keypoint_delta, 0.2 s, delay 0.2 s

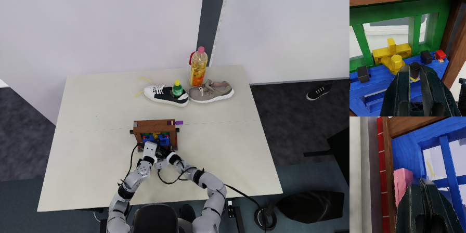R -82 973 349, -73 20 65, 9 -92 38, 0. L -74 883 345, 30 25 92, 95 1 -31, 9. Camera 1035, 0 88 47, 100 -1 0

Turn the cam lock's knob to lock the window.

R501500500500507498500507499 L490499496489504502507504496
